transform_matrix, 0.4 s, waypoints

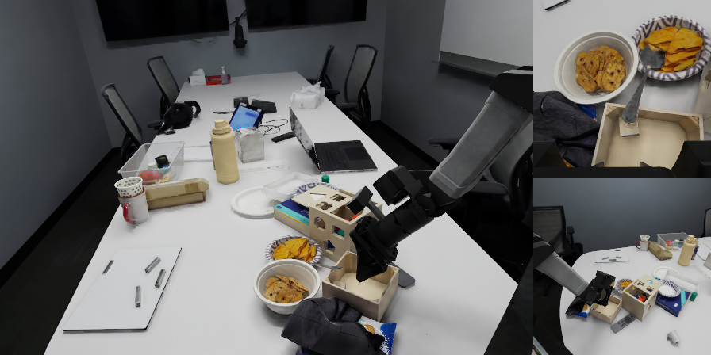R 393 5 89, 61 34 -72, 32 -93 -16, 38. Camera 82 549 618, 67 -61 -42, -70 -71 -8
matrix: 0.723 0.321 0.612 0.393 0.129 -0.933 0.336 0.005 0.679 -0.164 -0.716 0.089; gripper: 0.038

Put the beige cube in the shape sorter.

matrix: 0.467 0.459 0.756 0.442 0.154 -0.884 0.442 0.020 0.871 -0.090 -0.483 0.028; gripper: 0.040
